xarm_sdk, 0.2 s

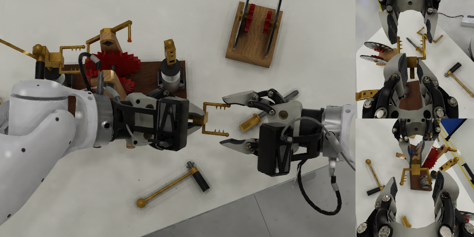R 413 -94 182, 45 86 -25, 83 -29 48, 64. L 432 -48 178, -11 -90 -41, -82 32 -48, 17. Camera 204 50 925, 30 -9 -95, -29 -96 0
right.set_servo_cartesian([413.4, -93.7, 181.8, 117.7, -57.1, 128.8])
right.set_gripper_position(430)
left.set_servo_cartesian([432.2, -48.2, 178.1, -130.9, -51.0, -153.3])
left.set_gripper_position(115)

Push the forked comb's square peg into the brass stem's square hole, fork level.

right.set_servo_cartesian([416.6, -87.5, 179.8, 117.8, -57.1, 128.7])
right.set_gripper_position(431)
left.set_servo_cartesian([432.0, -48.2, 178.3, -130.8, -51.0, -153.4])
left.set_gripper_position(0)
